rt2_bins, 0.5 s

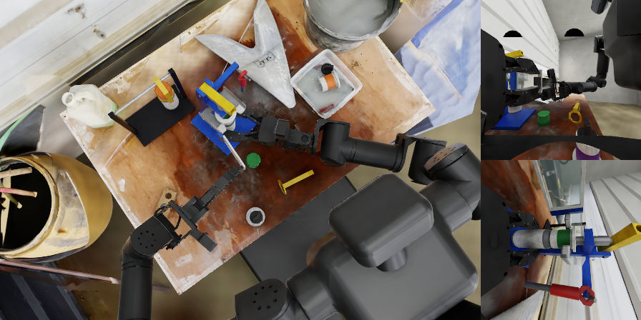R 472 69 78, 75 65 -17, 65 -76 -1, 50. L 316 137 170, 18 -98 0, 0 0 -100, 36. Camera 226 175 1210, 10 -7 -99, -57 -82 0

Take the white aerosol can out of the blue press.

0 115 125 128 128 128 128 237 128 128 128 128 128 128 166
